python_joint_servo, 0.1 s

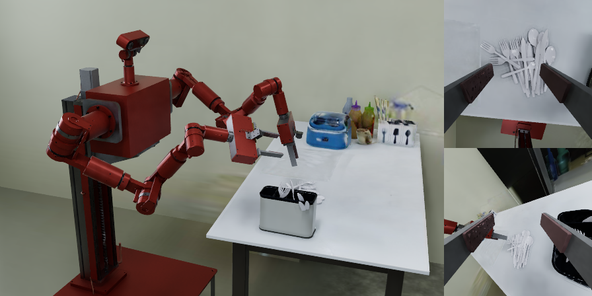R joints 147 -114 -80 -85 18 79 5, 627 -24 278, 72 64 -28, 41 -71 -58, 72. L joints -152 -108 117 -67 -6 117 -45, 626 229 137, 27 5 -96, 20 -98 0, 71. Torso joints 520. Base. Camera 1098 -1613 870, -36 87 -34, 92 39 0
right.servo_j([2.566, -1.994, -1.403, -1.488, 0.306, 1.384, 0.080])
right.gripper.move(0.072)
left.servo_j([-2.651, -1.880, 2.043, -1.174, -0.106, 2.042, -0.780])
left.gripper.move(0.071)
torso.move(0.520)
base.move(0.000, 0.000, 0.000)

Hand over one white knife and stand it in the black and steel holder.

right.gripper.move(0.071)
left.servo_j([-2.651, -1.879, 2.043, -1.162, -0.120, 2.037, -0.783])
left.gripper.move(0.070)
